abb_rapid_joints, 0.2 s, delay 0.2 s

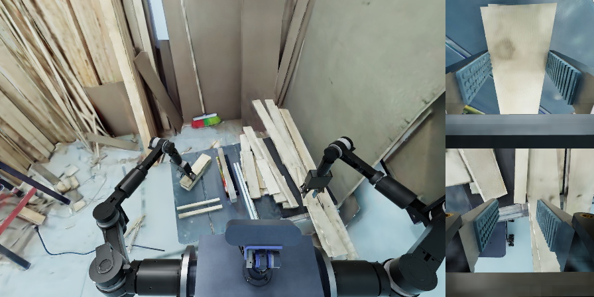R joints -1 39 -87 89 90 34, 433 -334 149, -1 0 -100, 3 -100 0, 42. L joints 8 61 -51 91 -72 9, 594 309 63, 15 -9 -98, 51 86 0, 60. Camera -127 66 1237, 62 3 -78, 1 -100 -3
T_ROB_R: MoveAbsJ [-0.9,38.7,-87.5,89.4,89.7,34.3], vmax, fine, tool0;
T_ROB_R: g_MoveTo 42.5;
T_ROB_L: MoveAbsJ [8.4,60.9,-50.7,91.3,-72.0,9.4], vmax, fine, tool0;
T_ROB_L: g_MoveTo 59.7;

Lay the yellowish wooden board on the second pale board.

T_ROB_R: MoveAbsJ [-1.6,38.2,-87.2,89.0,89.0,36.5], vmax, fine, tool0;
T_ROB_R: g_MoveTo 41.9;
T_ROB_L: MoveAbsJ [8.9,61.0,-50.5,91.4,-71.6,9.5], vmax, fine, tool0;
T_ROB_L: g_MoveTo 48.3;
